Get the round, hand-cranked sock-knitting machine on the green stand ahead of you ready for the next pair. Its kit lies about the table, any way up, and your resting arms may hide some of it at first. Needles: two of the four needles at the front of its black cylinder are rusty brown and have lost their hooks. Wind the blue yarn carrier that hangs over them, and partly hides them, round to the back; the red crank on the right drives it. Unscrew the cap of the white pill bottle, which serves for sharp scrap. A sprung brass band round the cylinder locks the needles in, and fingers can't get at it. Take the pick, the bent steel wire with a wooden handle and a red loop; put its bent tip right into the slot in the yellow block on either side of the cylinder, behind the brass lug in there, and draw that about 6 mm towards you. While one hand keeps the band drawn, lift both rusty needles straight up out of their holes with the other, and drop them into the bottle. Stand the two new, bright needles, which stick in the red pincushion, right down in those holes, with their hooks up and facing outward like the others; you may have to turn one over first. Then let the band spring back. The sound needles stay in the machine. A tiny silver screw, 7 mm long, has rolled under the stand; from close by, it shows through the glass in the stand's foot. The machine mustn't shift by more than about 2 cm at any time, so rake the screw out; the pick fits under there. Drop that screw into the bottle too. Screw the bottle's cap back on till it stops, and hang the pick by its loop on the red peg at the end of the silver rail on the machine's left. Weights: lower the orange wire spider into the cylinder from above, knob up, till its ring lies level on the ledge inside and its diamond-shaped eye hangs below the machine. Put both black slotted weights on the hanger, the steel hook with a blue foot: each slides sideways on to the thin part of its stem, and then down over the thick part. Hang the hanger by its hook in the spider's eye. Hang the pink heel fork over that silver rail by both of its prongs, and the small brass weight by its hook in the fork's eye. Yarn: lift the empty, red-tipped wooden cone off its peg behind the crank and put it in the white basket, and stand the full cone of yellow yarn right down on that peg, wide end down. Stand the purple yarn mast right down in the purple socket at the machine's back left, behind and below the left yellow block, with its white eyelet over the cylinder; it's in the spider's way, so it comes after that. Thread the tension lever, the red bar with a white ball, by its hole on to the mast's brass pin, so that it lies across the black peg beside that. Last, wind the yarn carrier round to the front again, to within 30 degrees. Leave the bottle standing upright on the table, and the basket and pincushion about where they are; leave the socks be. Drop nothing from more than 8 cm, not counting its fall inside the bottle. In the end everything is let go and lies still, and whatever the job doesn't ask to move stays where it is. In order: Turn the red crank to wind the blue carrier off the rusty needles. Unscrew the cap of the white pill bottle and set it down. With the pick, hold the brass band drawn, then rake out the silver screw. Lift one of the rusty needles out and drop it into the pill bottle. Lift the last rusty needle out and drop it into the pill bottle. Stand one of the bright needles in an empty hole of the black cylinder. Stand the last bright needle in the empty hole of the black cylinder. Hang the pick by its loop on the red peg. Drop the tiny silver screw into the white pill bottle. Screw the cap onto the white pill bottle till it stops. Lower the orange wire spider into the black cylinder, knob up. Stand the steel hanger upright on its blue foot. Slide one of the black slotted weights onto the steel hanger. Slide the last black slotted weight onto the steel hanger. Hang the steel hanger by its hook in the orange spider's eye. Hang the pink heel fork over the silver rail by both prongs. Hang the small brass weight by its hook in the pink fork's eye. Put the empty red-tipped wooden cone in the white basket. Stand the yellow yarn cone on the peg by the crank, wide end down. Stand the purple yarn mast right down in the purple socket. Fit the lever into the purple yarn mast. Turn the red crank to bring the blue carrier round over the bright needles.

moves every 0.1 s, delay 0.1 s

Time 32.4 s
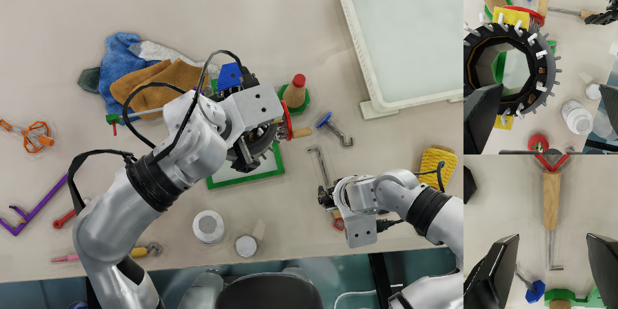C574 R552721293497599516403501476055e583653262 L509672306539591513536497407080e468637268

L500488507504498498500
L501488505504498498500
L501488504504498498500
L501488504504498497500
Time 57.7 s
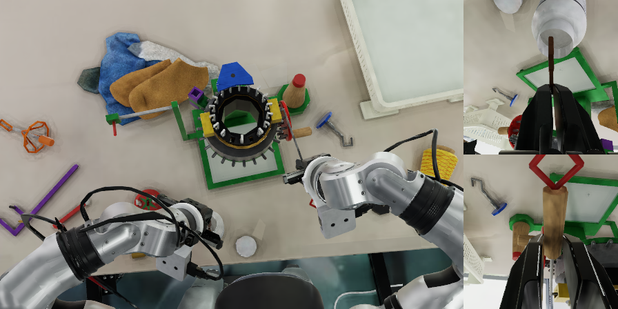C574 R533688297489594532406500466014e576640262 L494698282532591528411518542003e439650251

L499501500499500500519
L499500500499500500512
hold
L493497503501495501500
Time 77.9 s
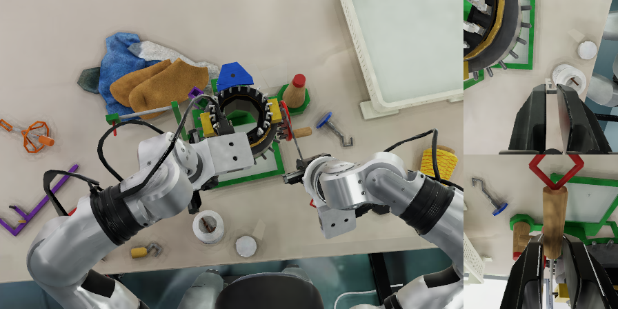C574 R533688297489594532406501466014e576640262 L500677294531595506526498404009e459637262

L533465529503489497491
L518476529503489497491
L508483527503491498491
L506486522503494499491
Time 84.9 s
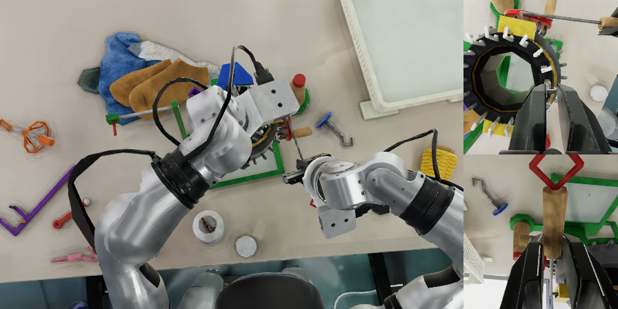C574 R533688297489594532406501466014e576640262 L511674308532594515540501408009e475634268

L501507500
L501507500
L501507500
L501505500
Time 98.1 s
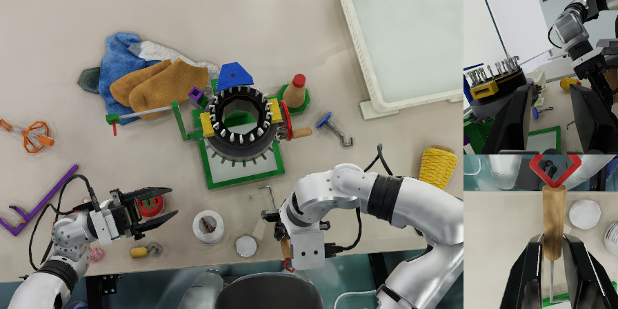C574 R525712272479593471403477495014e574655271 L481682284593473523532532411031e433673239

R491490505489518509490
R492490506489518509490e508508495
R491490506489519508490e507508495
R490488509490519509490
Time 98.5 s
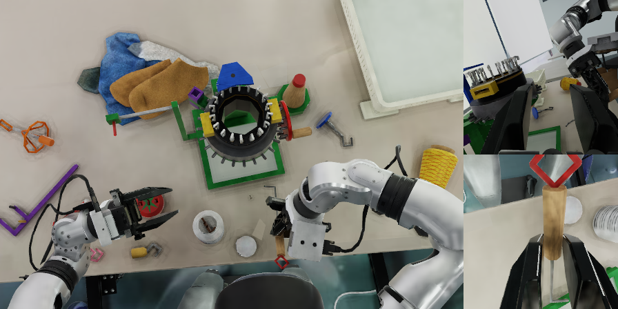C574 R523710273464586464407469520014e577657269 L481682284593473523532532411031e433673239

R490486511490518509490
R490486511489518510490
R489484513489518510490
R489483514489519510490
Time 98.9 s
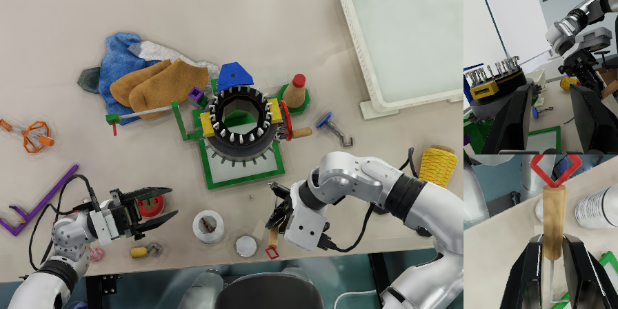C574 R519705275449577462416466543014e578658268 L481682284593473523532532411031e433673239

R488481517490518509490 L514504496500494500500
R488480518490517509490 L528507493500489500500
R491484514493512507490 L530509487500492501500
R490481517493511507490 L531509486501492501500e499508491
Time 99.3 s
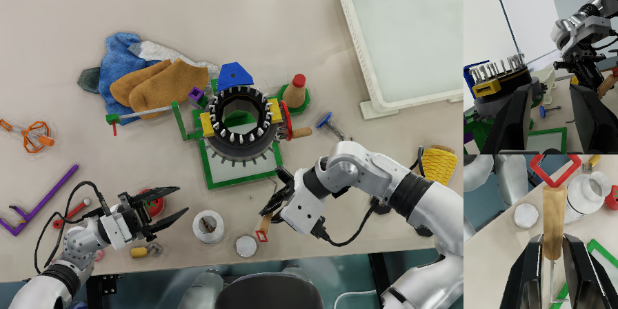C574 R516700280436567464430466562013e579658268 L487684284590472533541532415031e433674238

R489479520493510507490 L530508489501490500500e499511489
R488477522493510508490 L531506489502491501500
R492483516496507506490 L521501493503495501500
R496490509499504503490 L517501494502496501500
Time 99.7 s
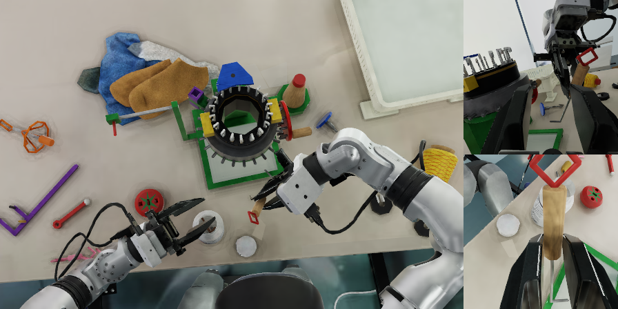C574 R513695285428560465439469573014e577658269 L496686281586473544551532420031e433677235

R497494504 L516502495501495500500
R497495503 L517503494500496500500
R497495503 L514503495501496500500
R497495502 L512502495500497500500
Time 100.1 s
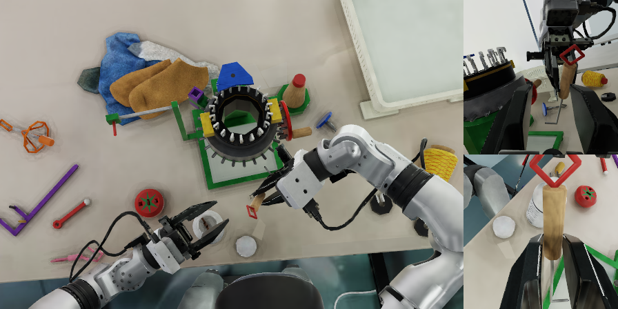C574 R513694286427560466440469573014e577658269 L500687281582473550557532424031e434679234

R498496502 L511502495500498499500
R499498501 L510501495500498499500
R499499501 L510502495500498499500
L509501495500498500500
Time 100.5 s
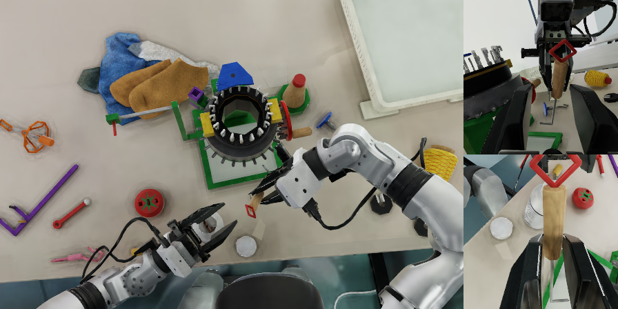C574 R512693286427559466440468573014e577658269 L503688280580473553559532426031e434681234

L507500496
L504499497
L503499497
L502499497
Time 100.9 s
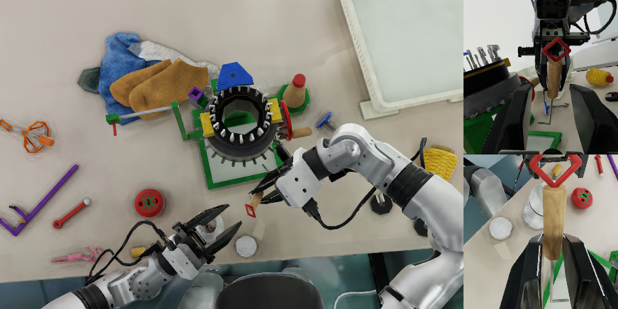C574 R512693286427559467440467573014e577658269 L504688280580474554560533427031e434682233

L502499497
L502499497
L502499498
L502499498
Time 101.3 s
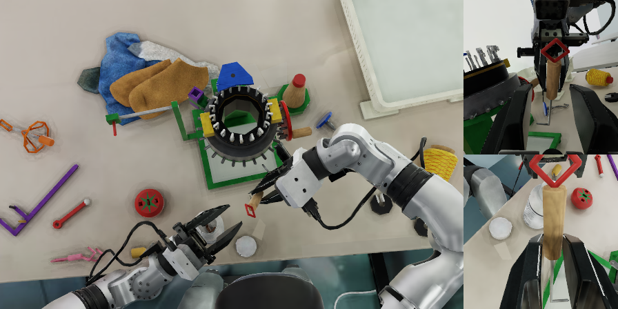C574 R512693286427559467440467573014e577658269 L504688280580473554560533427031e434682233

hold
hold
hold
hold
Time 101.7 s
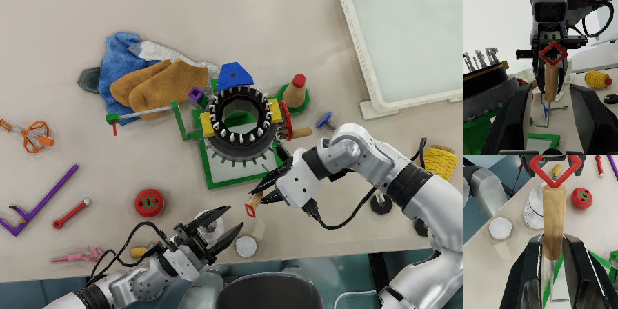C574 R512693286427559467440467573014e577658269 L505688280580473554560532427031e435684234

L506499504501501498500
L512498506502502497500
L511499507
L509500506
L508499506499500500500
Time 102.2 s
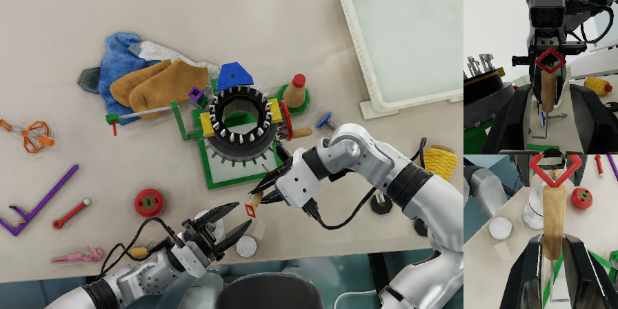C574 R512693286427559467440467573014e577658269 L508687281580469551559533427031e436687236

L508498506
L505499504
L505498504
L505497504
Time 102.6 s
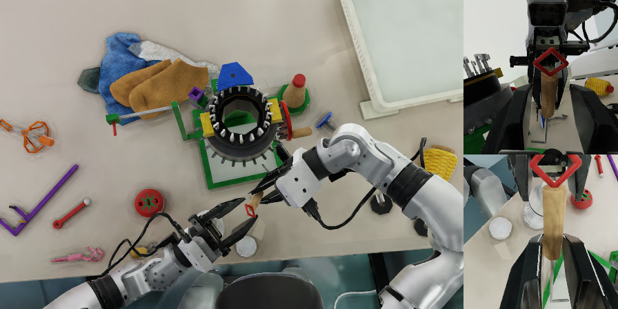C574 R512693286427559467440467573014e577658269 L511687283580469551560532426031e437689237

L507496505
L506497504
L504498503
L501499502
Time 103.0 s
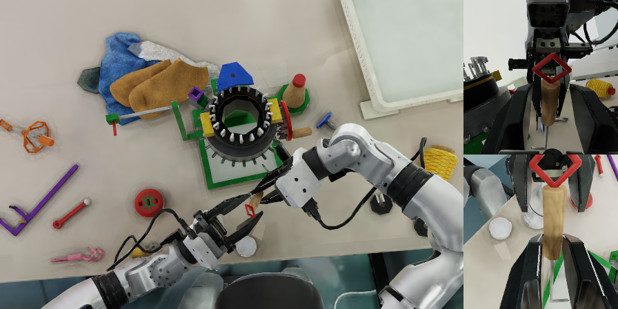C574 R512693286427559467440467573014e577658269 L513686284580470552560532426031e438690239

hold
hold
hold
hold
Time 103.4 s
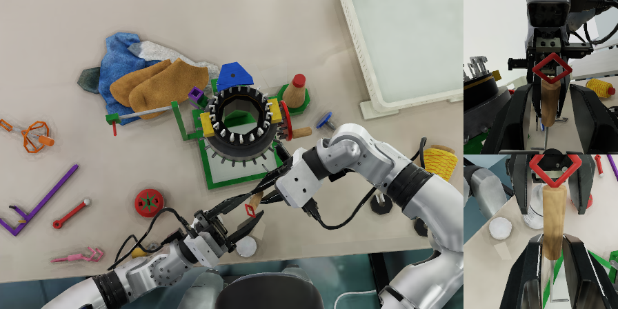C574 R512693286427559467440467573014e577658269 L513686284580470552560532426031e438690239

hold
L500499500501500499468
L500500500501500500468
L500500500501500500483
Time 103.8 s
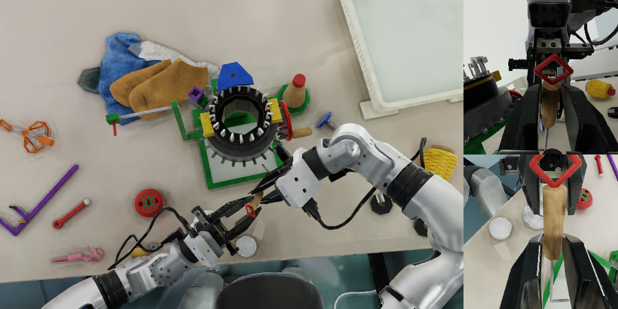C574 R512693286427559467440467573014e577658269 L513686284580469552560531426014e438690239

L500500500500500500487
L500500500500500500487
L500500500500500500487
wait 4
R500500500500500500516
R500499500500500500516
R500500500500500500512
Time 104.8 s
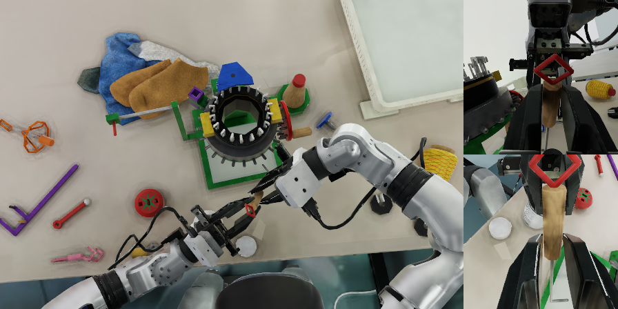C574 R512693286427559467440467573026e577658269 L513686284580469552560531426014e438690239

hold
R511491504
R522483508
R528487512502500495500 L491499503498493499490
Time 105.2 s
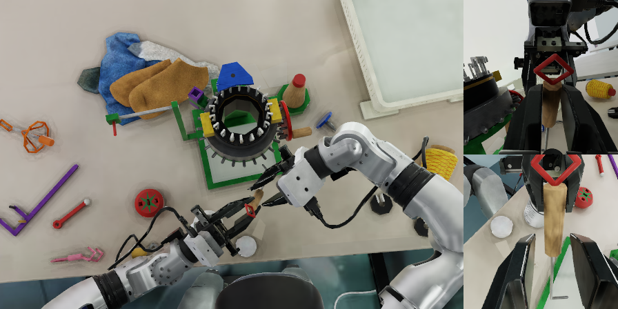C574 R515691287427560467440468573028e577657269 L513686284580469552560531426014e438689238

R528497513505500489500 L483498507495485498490
R525510511507500484500 L478497509493480497490
R523519511508501480500 L478495509494480497490
R522525510507501478500 L476496510494480497490
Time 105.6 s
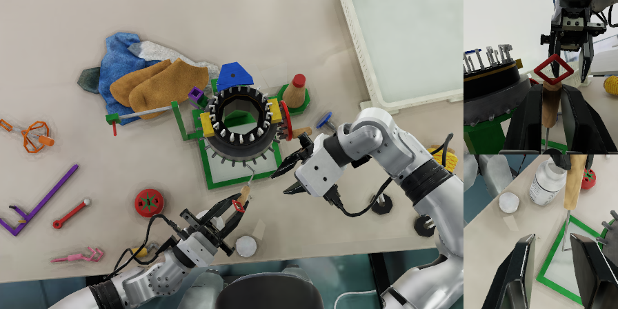C574 R523692292437572472435470570028e578655268 L505686287566472570575523438014e437688235

R522526510507501477500 L475496510493480497490
R521526509507500478500 L474497512492480496490
R521526509507501478500 L472499513491480496490
R521526509508501478500 L469501515490481496490
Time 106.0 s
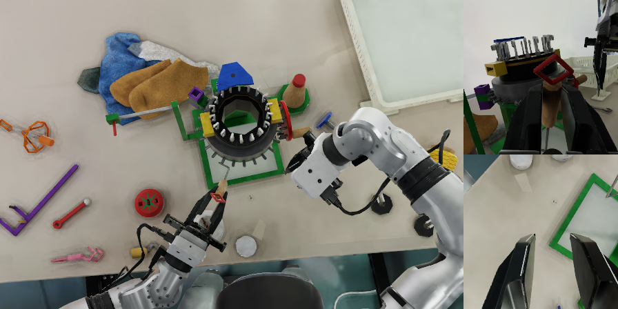C574 R530700296457588480429480568028e576653268 L496685291546476586589515457014e436686232

R521525509508501477500 L467502517490481496490
R521525509508501477500 L464503519489481496490
R522525510508501478500 L463504520488481496490
R516517507506501485500 L475503513492488497490
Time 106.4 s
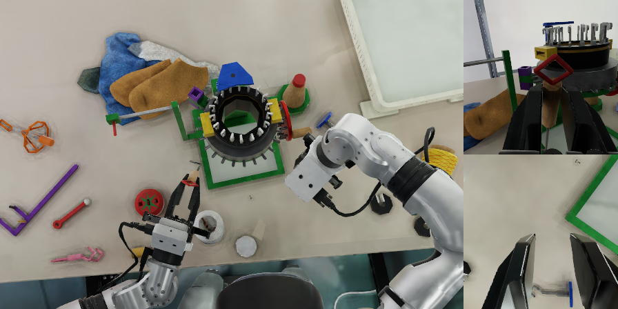C574 R536708299480598490426491566028e574652270 L483686297523486596597506477014e434682231

R516516507506501485500 L475503513492488497490
R517517508507500483500 L470502516490487498490
R515514506505500485500 L475502513492489498490
R510508504503501492500 L474501513491488498490
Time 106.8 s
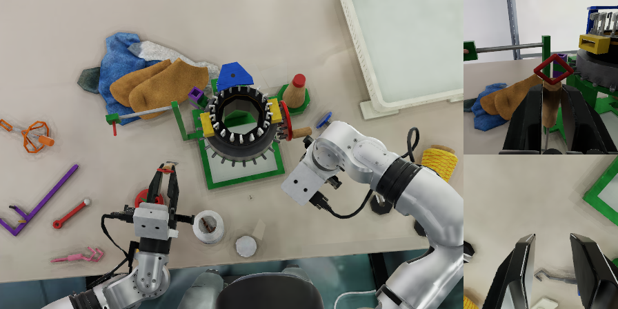C574 R540713301496600497424499565028e573652271 L474688301509497600600502491014e433677232

R506503502501501497500 L473501514490487498490
R504502501 L476500512491489499490
R504502501 L480500509491490499490
R504502501 L480499508491491499490
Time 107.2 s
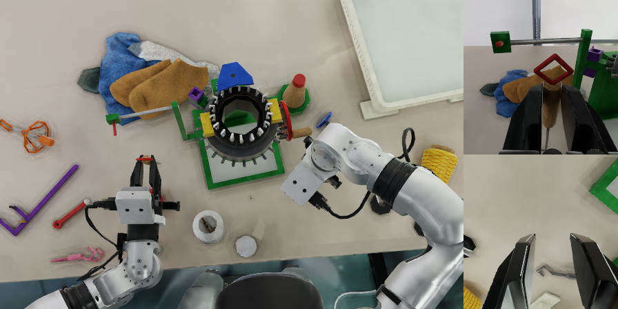C574 R540713301498600498424500566028e572652271 L466688304496508600600499504014e432671233

R503501501 L481499508492491500490
R502501500 L485499506494493500490e500494501
L488498506495493500490
L488497506495494501490
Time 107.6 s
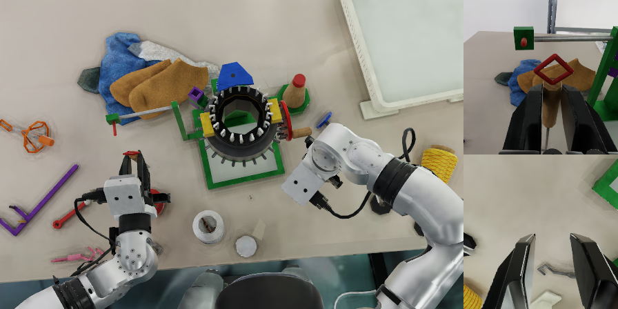C574 R541714302499600498425500566028e572652271 L461688306488517598599498513014e432668234

L489496506496494501490
L488498505495494501490
L489497505496494501490
L488497504496494501490
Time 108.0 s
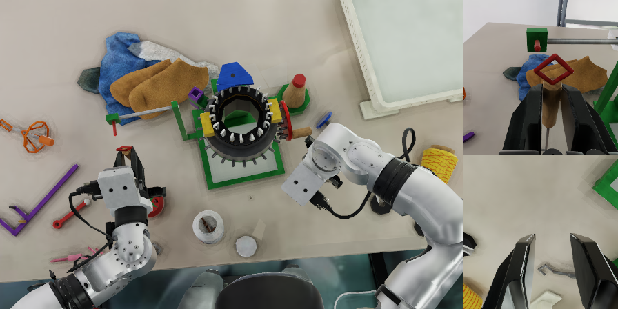C574 R541714302499600498425500566028e572652271 L458688307483524596598499518014e432666235

L490497504497495501490
L493497503499497501490
L495497502
L496497502
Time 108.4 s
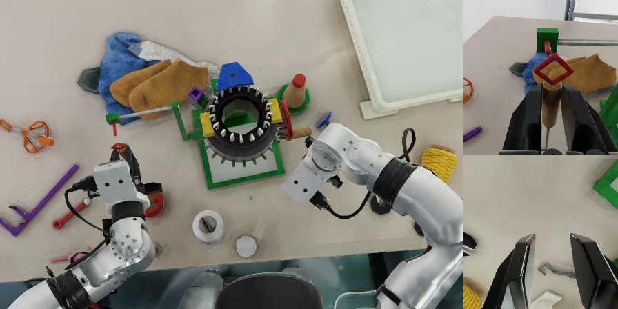C574 R541714302499600498425500566028e572652271 L457688308480527594598499521014e432665236

L496496502
L497495502
L498496502
L498498501
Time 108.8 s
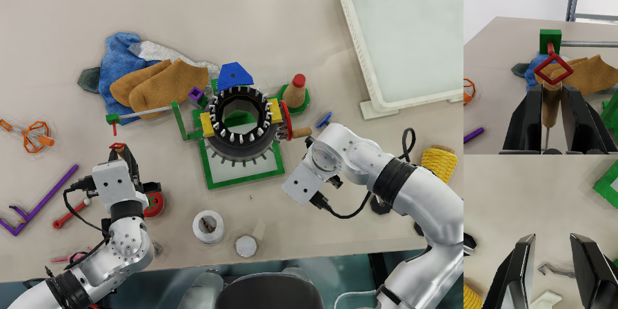C574 R541714302499600498425500566028e572652271 L456687308479526594598500522014e433665235

hold
hold
hold
hold
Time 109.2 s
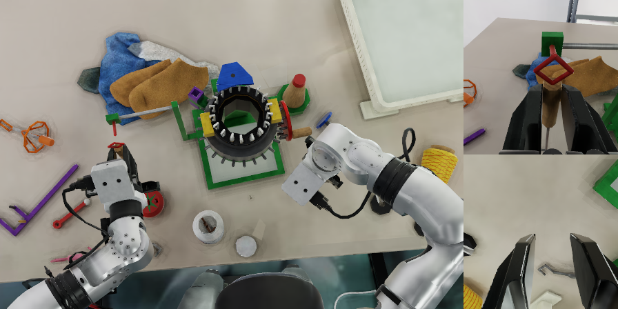C574 R541714302499600498425500566028e572652271 L456687308478526594597500523014e433666236

hold
L500500505
L499502511
L498504514
L497507512
L498505508
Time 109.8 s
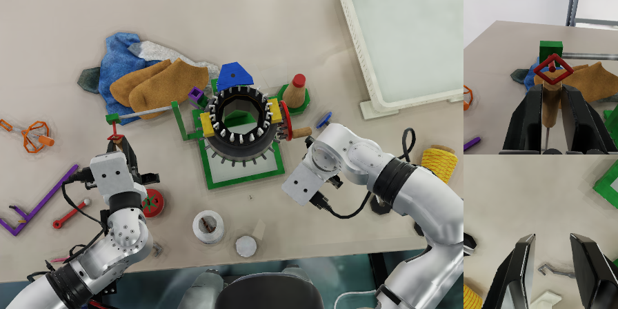C574 R541714302499600498425500566028e572652271 L455687312478525594597499523014e433669238

L498505507
L499504507
L499503508
L500503506
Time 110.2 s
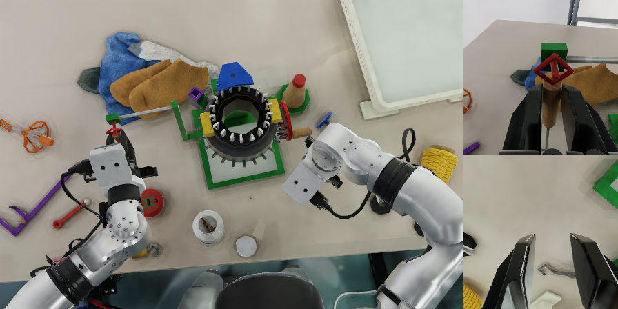C574 R541714302499600498425500566028e572652271 L454688315478525594597499523014e433671239

L500505505
L500507503
L501505502
L501502501
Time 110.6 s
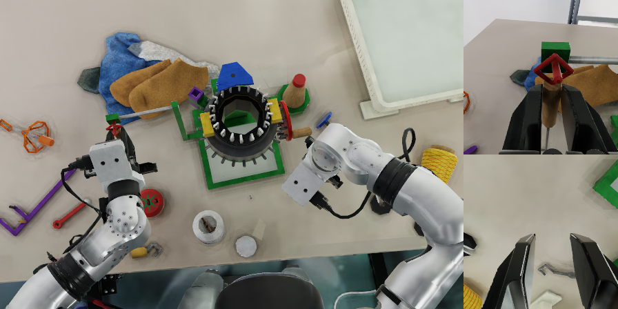C574 R541714302499600498425500566028e572652271 L454690316478526594597500523014e433672240

L502501500
L501501500
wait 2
R500500500500500500492 L501501500500501500540
R500500500500500500492 L501501500500501500540
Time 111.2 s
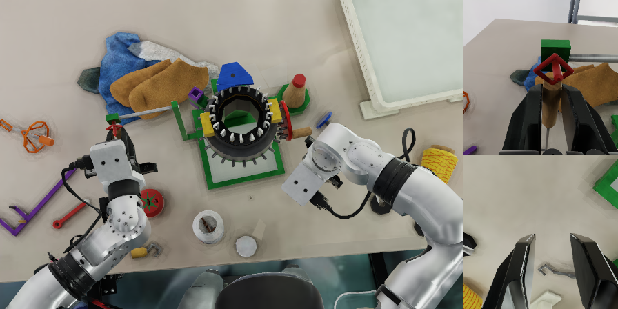C574 R541714302499600498425500566025e572652271 L454690316478526594597500522022e433672240

R500500500500500500495 L501500500500500500540
L500500500500500500539
R493506489503502501500 L502498490500500500525
R485512477505504502500 L504495480500500500511
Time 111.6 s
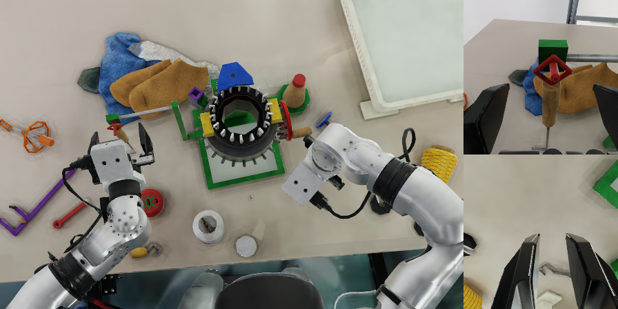C574 R541714301498600499426499567021e572652271 L454690315479526594598501522079e433671239

R482514472505504502500 L506491477
R477514474504506502500 L508492491503506495500
R474515475502509501500 L507496504504510492500
R474513477501508501500 L505497511505510491500
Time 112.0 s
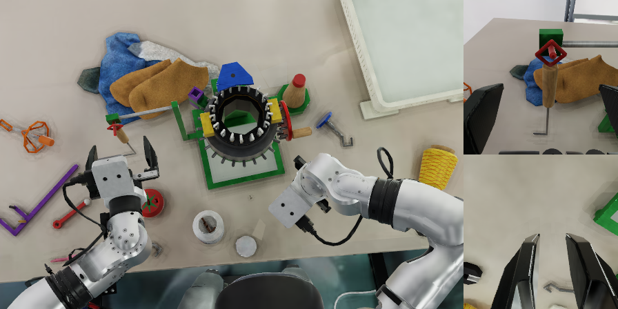C574 R533719292496600505430494571021e570653273 L457689311485525596599497516080e432667236

R471509488498511499500 L503496514507511492500
R466507498495513497500 L502496516508513492500
R470505502495511497500 L500497514507511494500
R474502511497510499500 L498496511506511495500
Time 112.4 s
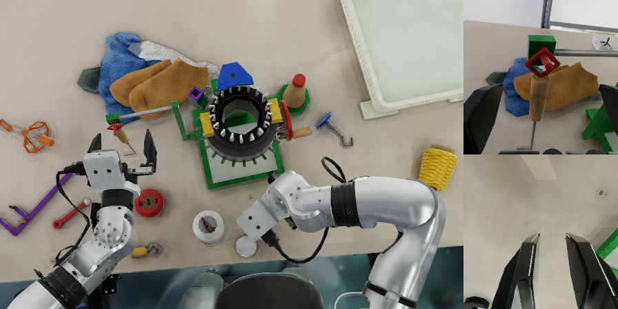C574 R521723288499600502438498578021e559657278 L457689316500519598599487502080e432667234

R472502516498508500500 L498496508507512496500
R469503518498506501500 L497496507507511497500
R481501512499504501500 L495495505509514497500
R493499506 L494496502509517498500
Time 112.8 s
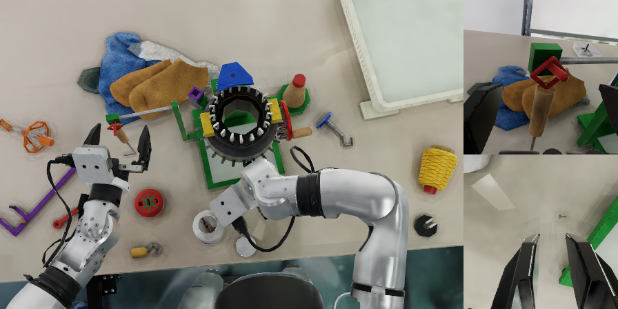C574 R513724293500600500444500583021e551659280 L457689318517511598598483485080e432668233

R498499501 L490498497509518500500
R497499499 L491498492509519501500
R497499499 L490502485508519503500
R497499499 L489504481508519504500e500509492
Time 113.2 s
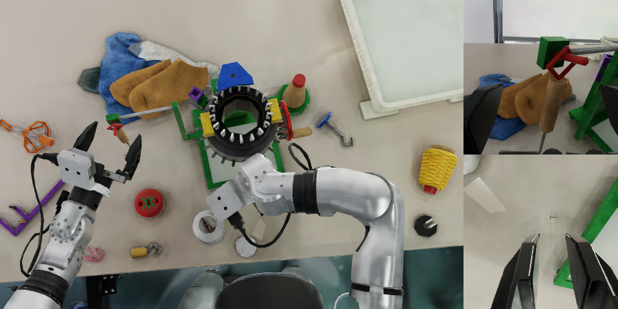C574 R512724293500600500445500584021e549660281 L454691315539504592591487462080e432670231

R498499499 L488507475506519506500e500508491
Re502504500 L488509472505519507500
Re502504500 L488510468503518508500
L488513466501517508500
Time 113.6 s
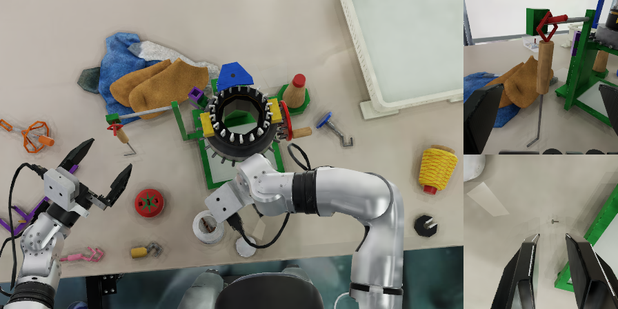C574 R512724293499600498445501583021e549660281 L451695304560503580580495440080e432672229

L491509476500512506500
L491508476500511505500
L491511473498511505500
L490512472498510505500
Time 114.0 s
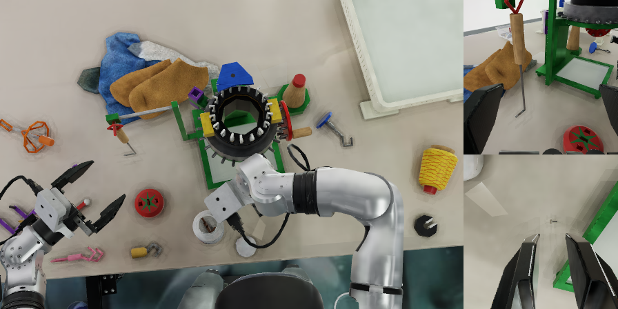C574 R512724293499600499444500583021e550661281 L449700294573510568568499427080e432673227

L492509477498508504500
L493507481499506503500
L493505485499505502500
L494504488499503502500
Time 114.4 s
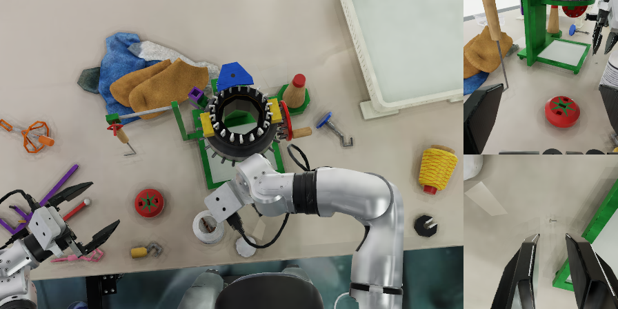C574 R512724293499600499444500583021e550661281 L448703286579515560560500420080e432674226

L495503490498502502500
L496502491499502501500
L495501493499502501500
L495501494
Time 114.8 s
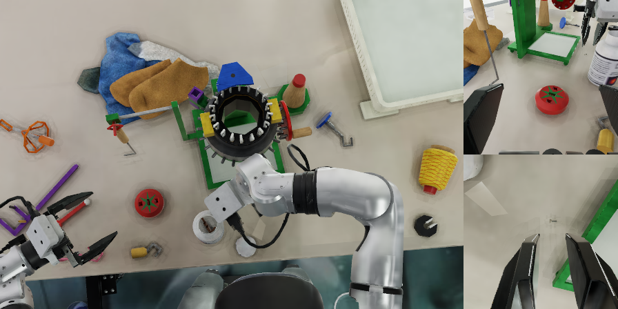C574 R512724293499600499444500583021e550661281 L447705282581518556557500418080e433674225

L495502494499501501500
L496501495
L496500498
L497499500
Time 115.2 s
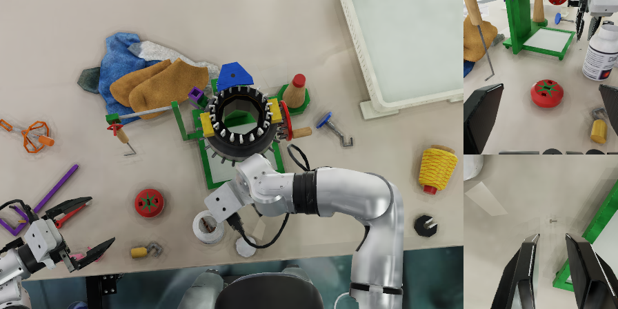C574 R512724293499600499444500583021e550661281 L447706281582520554555500416080e433674225

L497499501
L498499501
L498499500
L498499500
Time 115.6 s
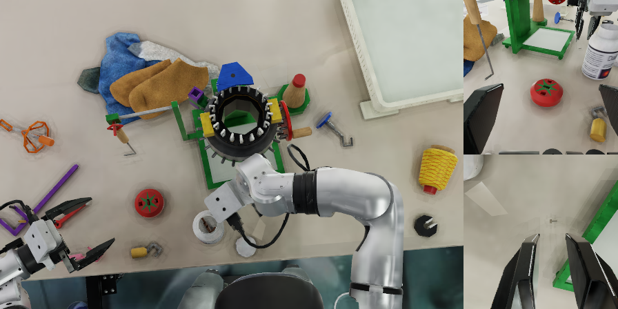C574 R512724293499600499444500583021e550661281 L447706280582520554555499417080e433674225

L499498501
hold
hold
hold
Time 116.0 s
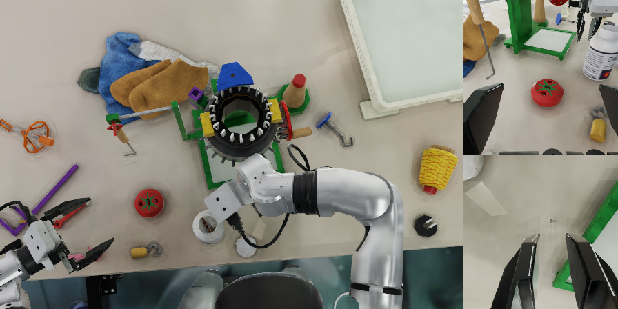C574 R512724293499600499444500583021e550661281 L446705281581519555556499417080e433674225

R500506500500500500494
R500511500500500500494
R500513501
R500510502
R500508502
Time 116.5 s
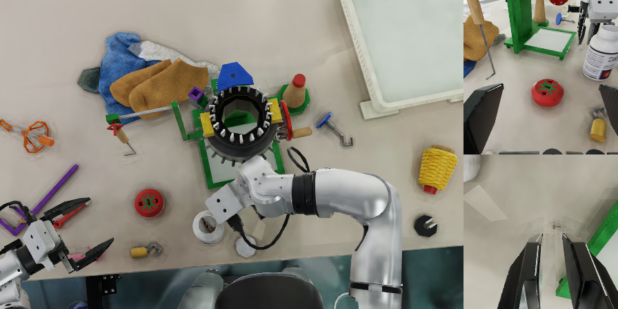C574 R512727293499600498445501584015e549663281 L446705281581519555556499417080e433674225

R499508501
R499508501
R499508501
R500509501
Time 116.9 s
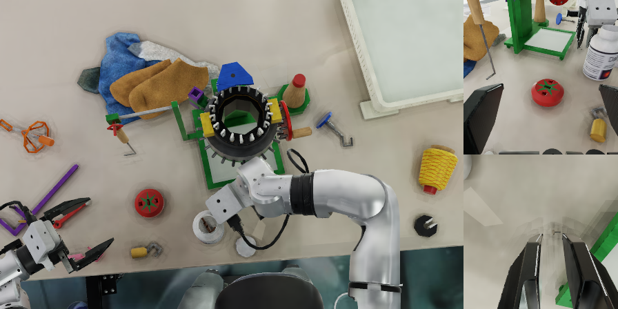C574 R512730293499600499445501584015e549665281 L446705281581519555556500417080e433674225

R500507500
R500504500
R499502500
hold
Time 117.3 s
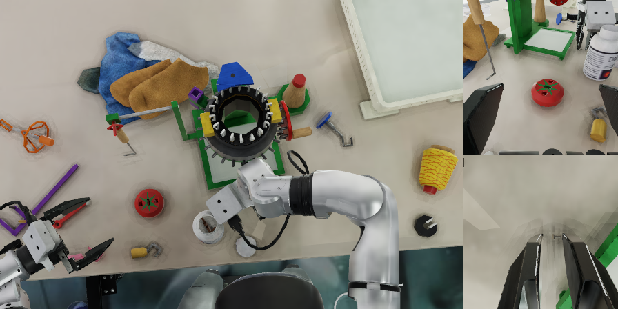C574 R512731293499600499445501584015e549666281 L446705281581519555556500417080e433674225

hold
hold
hold
R500501500500500500485
